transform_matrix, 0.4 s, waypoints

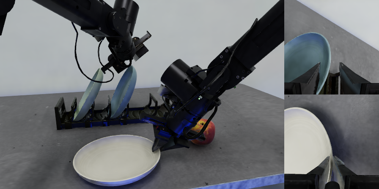R 247 -48 31, 38 42 -83, 4 -90 -44, 5. L 488 -30 204, 83 -29 -48, 4 -82 57, 28. Camera -213 88 314, 93 -21 -29, -22 -98 0
right matrix: 0.924 0.042 0.380 0.247 -0.131 -0.899 0.417 -0.048 0.359 -0.435 -0.826 0.031; gripper: 0.005
left matrix: 0.561 0.044 0.827 0.488 0.494 -0.819 -0.291 -0.030 0.664 0.572 -0.481 0.204; gripper: 0.028

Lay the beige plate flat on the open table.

right matrix: 0.922 0.053 0.383 0.247 -0.134 -0.886 0.443 -0.043 0.363 -0.460 -0.810 0.035; gripper: 0.000
left matrix: 0.565 0.051 0.824 0.489 0.490 -0.824 -0.285 -0.031 0.664 0.565 -0.490 0.198; gripper: 0.027
